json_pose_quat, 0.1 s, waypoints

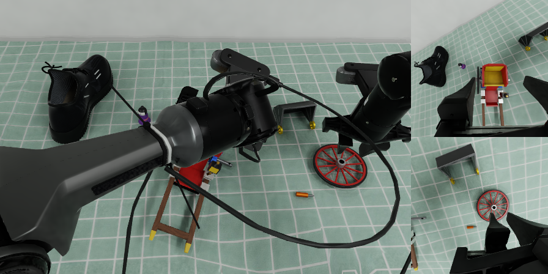R 386 -234 85, 17 -3 -98, -18 -98 0, 32. L 389 26 161, 64 10 -77, -23 -92 -31, 96. Camera 12 52 577, 63 -1 -77, -1 -100 1
{"right": {"position": [0.386, -0.234, 0.085], "rotation": [0.009, 0.992, -0.089, 0.087], "gripper": 0.032}, "left": {"position": [0.389, 0.026, 0.161], "rotation": [0.110, -0.925, 0.165, -0.324], "gripper": 0.096}}

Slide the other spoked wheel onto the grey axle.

{"right": {"position": [0.387, -0.235, 0.076], "rotation": [0.010, 0.992, -0.089, 0.086]}, "left": {"position": [0.395, 0.028, 0.152], "rotation": [0.112, -0.924, 0.168, -0.324]}}
